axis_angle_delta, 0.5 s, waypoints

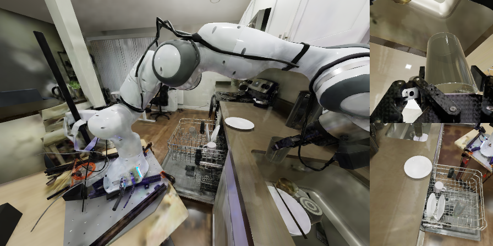R 513 -460 80, 21 47 -86, -91 41 0, 73. Camera -19 -501 362, 53 72 -45, 81 -58 1

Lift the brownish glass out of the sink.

position: -2.5 3.2 2.0; rotation: -0.78 0.58 -0.23 33.6; gripper: 3.3
